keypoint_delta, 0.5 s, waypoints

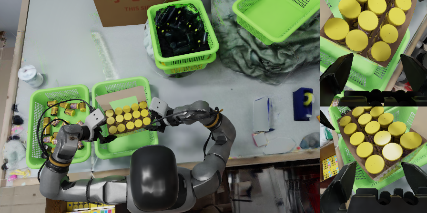R -51 810 262, -76 64 11, 30 20 93, 71. L -201 811 220, 56 77 29, 63 -17 -76, 70. Camera 1009, -1 93 36, 100 1 0

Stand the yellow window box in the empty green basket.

R490499492499490489485493483 L502498496497501502507495500
